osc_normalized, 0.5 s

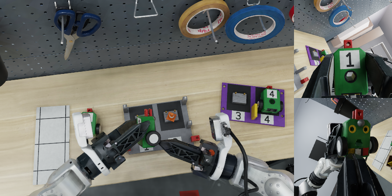R 231 11 193, 40 91 10, 41 -9 -91, 0. L 272 51 201, 56 -83 2, -42 -26 87, 40. Camera 107 55 787, 35 -3 -94, -10 -100 0

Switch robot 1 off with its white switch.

[0.038, 0.028, -0.072, -0.001, 0.012, -0.005, 1.00, 0.000, 0.000, 0.000, 0.000, 0.000, 0.000, 0.30]
